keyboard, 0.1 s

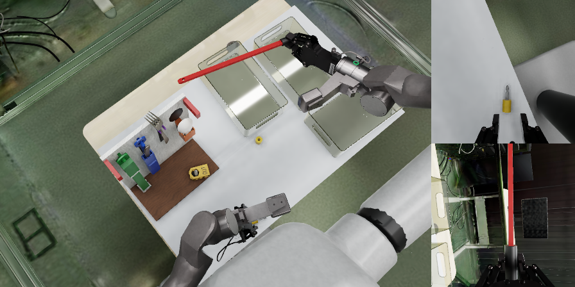R 185 908 558, -74 19 64, -7 -97 21, 18. L 97 1144 144, 39 91 13, 31 0 -95, 30. Camera 1206, 0 95 31, 100 0 0

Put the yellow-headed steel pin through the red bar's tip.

R> r1 i1 q2 x18 L> f8 x1
